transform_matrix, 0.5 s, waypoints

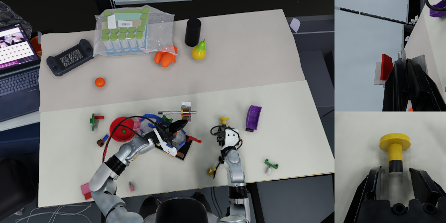R 371 -202 15, 90 0 -44, 0 -100 0, 33. L 344 -25 182, 46 -89 0, -18 -9 -98, 3. Camera 64 33 1021, 36 0 -93, -1 -100 -1
right matrix: 0.445 0.002 0.896 0.371 -0.003 -1.000 0.003 -0.202 0.896 -0.004 -0.445 0.015; gripper: 0.033
left matrix: -0.871 -0.180 0.458 0.344 -0.449 -0.089 -0.889 -0.025 0.201 -0.980 -0.003 0.182; gripper: 0.003

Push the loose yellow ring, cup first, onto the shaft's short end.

right matrix: 0.439 -0.006 0.899 0.378 -0.001 -1.000 -0.006 -0.202 0.899 0.002 -0.439 0.010; gripper: 0.000
left matrix: -0.868 -0.180 0.463 0.344 -0.454 -0.090 -0.886 -0.026 0.201 -0.980 -0.004 0.182; gripper: 0.000
